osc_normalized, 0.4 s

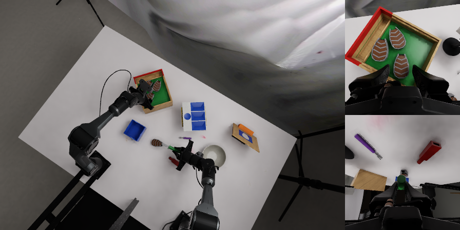R 304 -40 93, -3 73 -68, -99 -12 -9, 17. L 462 250 117, 43 -10 -90, -20 -98 1, 57. Camera 276 -30 1187, 16 10 -98, 54 -84 0

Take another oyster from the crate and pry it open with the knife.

[0.000, 0.000, 0.000, 0.000, 0.000, 0.000, 1.00, 0.005, -0.001, -0.032, 0.000, 0.000, 0.000, -0.16]
